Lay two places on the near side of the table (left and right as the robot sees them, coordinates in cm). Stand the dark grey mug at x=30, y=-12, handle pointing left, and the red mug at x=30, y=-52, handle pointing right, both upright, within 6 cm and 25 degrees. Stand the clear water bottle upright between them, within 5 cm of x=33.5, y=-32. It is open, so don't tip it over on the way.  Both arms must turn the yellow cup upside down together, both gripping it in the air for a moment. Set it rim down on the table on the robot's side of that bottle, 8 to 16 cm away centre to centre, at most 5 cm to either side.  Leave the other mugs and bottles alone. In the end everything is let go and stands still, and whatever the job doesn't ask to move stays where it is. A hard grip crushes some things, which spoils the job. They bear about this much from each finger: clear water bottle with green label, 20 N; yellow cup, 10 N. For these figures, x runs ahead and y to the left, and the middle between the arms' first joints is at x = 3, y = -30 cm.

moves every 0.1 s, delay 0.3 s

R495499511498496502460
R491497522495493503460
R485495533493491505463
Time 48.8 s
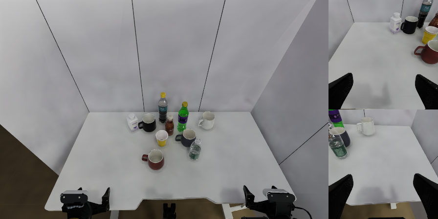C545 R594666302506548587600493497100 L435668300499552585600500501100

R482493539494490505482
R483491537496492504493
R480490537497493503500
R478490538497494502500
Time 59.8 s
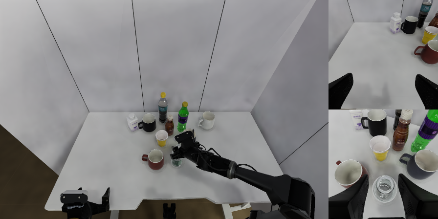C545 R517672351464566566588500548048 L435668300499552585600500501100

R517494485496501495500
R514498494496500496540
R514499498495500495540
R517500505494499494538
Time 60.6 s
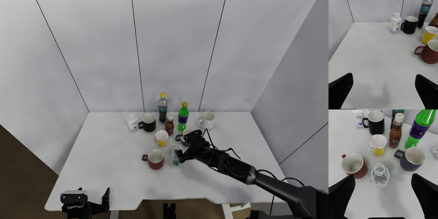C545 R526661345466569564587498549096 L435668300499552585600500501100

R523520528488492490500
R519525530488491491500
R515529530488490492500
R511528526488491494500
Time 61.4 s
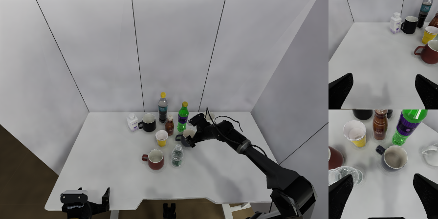C545 R539668365472584547579492561099 L435668300499552585600500501100

R502522511492493499500
R501519509493494500500
R502519509494495500500
R502517507494495500500
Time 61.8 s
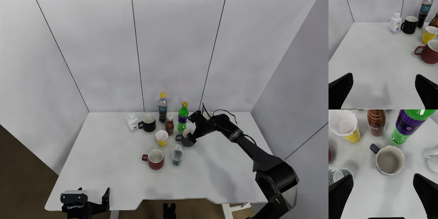C545 R541676374472588538573494568099 L435668300499552585600500501100

R501515505494496500500
R500513503494496500500
R500512502495497500500
R500511501495497501500
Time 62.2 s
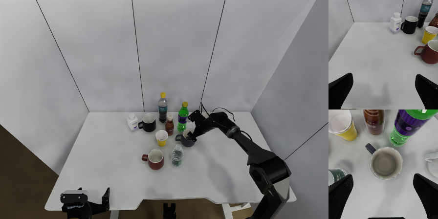C545 R542681378471590534569495572099 L435668300499552585600500501100

R500511501495497501500
R500511501495497501500
R499509499495498501500
R498507497495499501500
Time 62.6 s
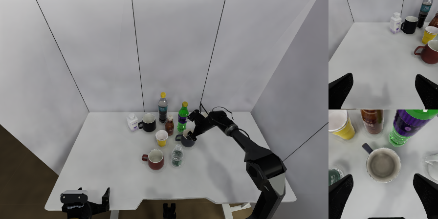C545 R542683381471591531567496574099 L435668300499552585600500501100

R498505495496499501500
R498505495496499501500
R498505495496499501500
R498505494496499501500
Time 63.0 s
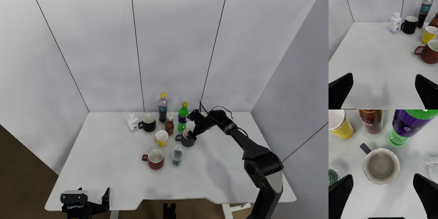C545 R542684382471591530566496575099 L435668300499552585600500501100

R499504495497499501500
R499503497
R500502499
R501502499
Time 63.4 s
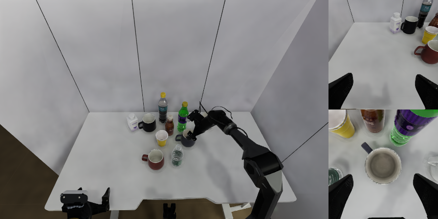C545 R542685381471591528566498575099 L435668300499552585600500501100

hold
hold
hold
hold
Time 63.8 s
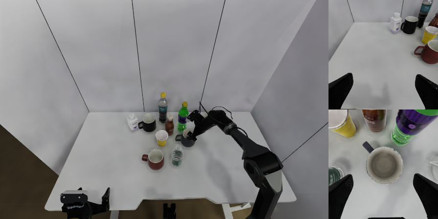C545 R542685381470592527566499575099 L435668300499552585600500501100

R497513505
R493525510
R491531513
R489531513
R490524510
R490519508
R492513506
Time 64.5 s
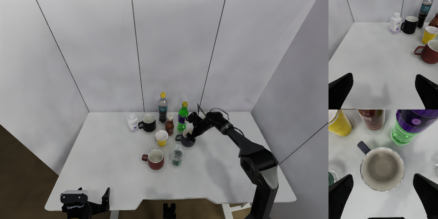C545 R541693383471592526566500575099 L435668300499552585600500501100

R493508505
R495505503
R495503502
R496501502502500500460
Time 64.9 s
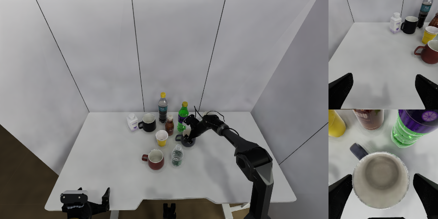C545 R539699385471592526566500575099 L435668300499552585600500501100

R496501501501500500460
R497501502501500500460
R497500501501500500460
R497500501501500500460
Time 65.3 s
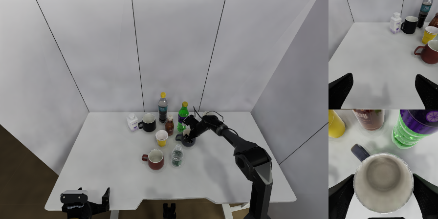C545 R539700386470592526566500575088 L435668300499552585600500501100

R497495501
R498490501
R499478501
R500465500
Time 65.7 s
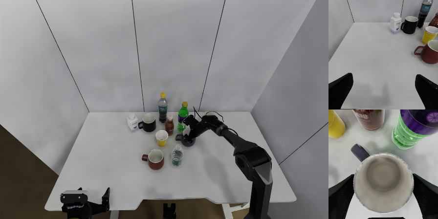C545 R538700386470592526566500575088 L435668300499552585600500501100

R500467501
R501472503503500501490
R501477504504501501490
R501479504504501501490
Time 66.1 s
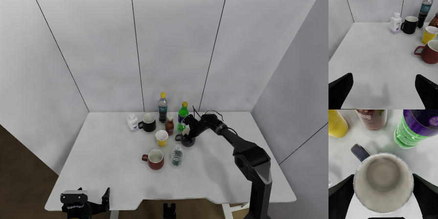C545 R538698385471593523565501576088 L435668300499552585600500501100

R501479504504501501490
R501479504505500501490
R500481504504500501490
R500486503503500501490
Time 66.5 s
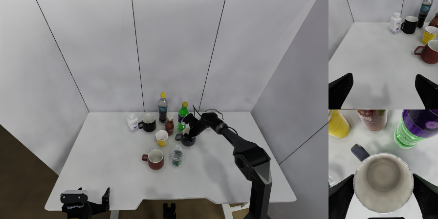C545 R538697385472593523566502575088 L435668300499552585600500501100

R500493502
hold
hold
hold
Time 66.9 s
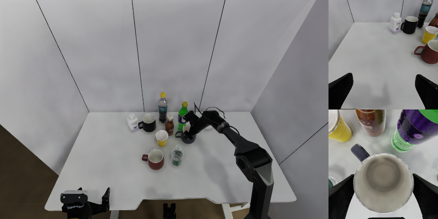C545 R538692386471592526566500575088 L435668300499552585600500501100

R495487496
R489473491
R478461486501499501490
R469455482
R463463482502499502490
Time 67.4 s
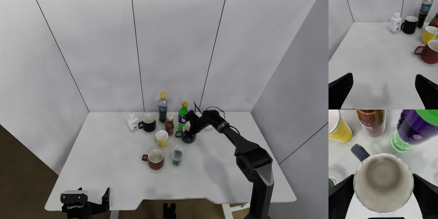C545 R537690385471592526566500575088 L435668300499552585600500501100

R461473483
R461481485501500501490
R473489490
R472496490500500501490
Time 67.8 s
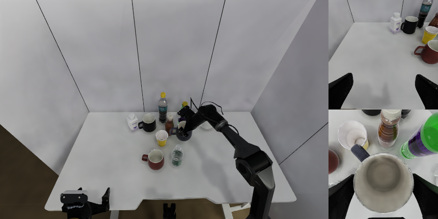C545 R527677380469591527565499576088 L435668300499552585600500501100

R467501489500499501490
R462501488
R469502490
R470502486500499501490
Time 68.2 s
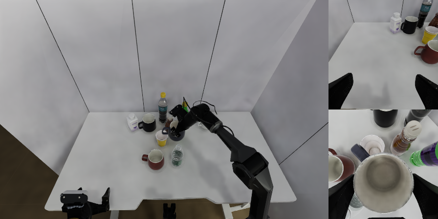C545 R517670375467590529564499577088 L435668300499552585600500501100

R469503482
R466503480
R472504485
R472504482500499501490
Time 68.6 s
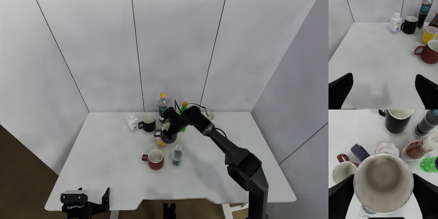C545 R507669370466590529563499577088 L435668300499552585600500501100

R471505478
R468504476
R474504481500499500490
R473504480500499501490
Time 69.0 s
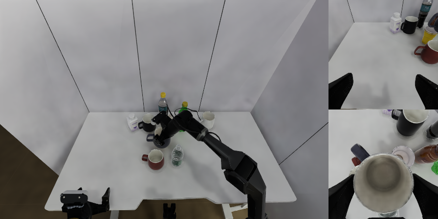C545 R498669363465589528563500578088 L435668300499552585600500501100

R472505478
R469505475500500501490
R474504481
R473506480500499501490
